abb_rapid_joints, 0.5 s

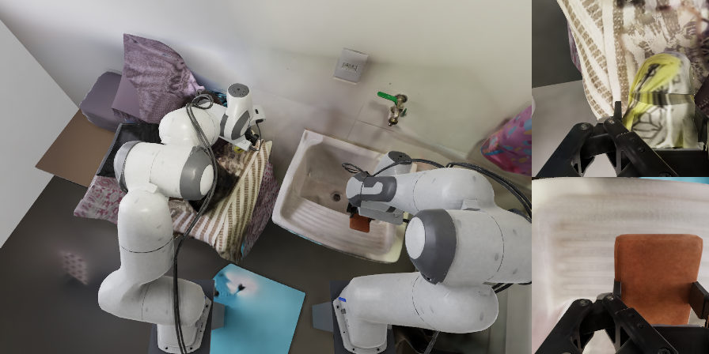R joints -2 -3 -5 -162 4 145 2, 294 -328 200, -24 9 -97, 24 97 3, 64. L joints -9 38 -8 -103 9 142 6, 634 121 181, 3 1 -100, 49 87 3, 62. Camera -41 32 1299, 42 -1 -91, 0 -100 1
T_ROB_R: MoveAbsJ [-1.7,-3.1,-5.2,-162.5,4.4,144.7,1.7], vmax, fine, tool0;
T_ROB_R: g_MoveTo 64.3;
T_ROB_L: MoveAbsJ [-9.1,37.8,-8.2,-103.3,8.7,142.1,5.7], vmax, fine, tool0;
T_ROB_L: g_MoveTo 62.1;

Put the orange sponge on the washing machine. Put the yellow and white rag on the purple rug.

T_ROB_R: MoveAbsJ [-13.4,-26.7,-10.1,-163.1,-6.5,131.1,7.2], vmax, fine, tool0;
T_ROB_R: g_MoveTo 23.7;
T_ROB_L: MoveAbsJ [-8.0,20.7,-8.7,-110.3,3.6,134.9,1.3], vmax, fine, tool0;
T_ROB_L: g_MoveTo 22.5;
